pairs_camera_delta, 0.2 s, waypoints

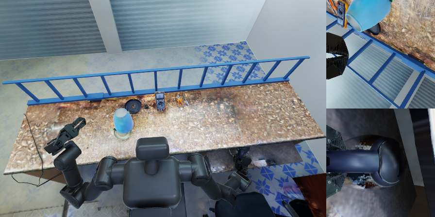R 669 414 1447, 32 -33 89, 91 35 -20, 33. L -509 70 1061, 19 -49 85, -55 -77 -32, 0. Camera 1292, 0 -52 -85

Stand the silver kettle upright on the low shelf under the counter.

R: position x=-3 y=-13 z=+9 rotation rx=-0.1 ry=-0.1 rz=-0.1 grip=-33 | L: position x=+0 y=+0 z=+0
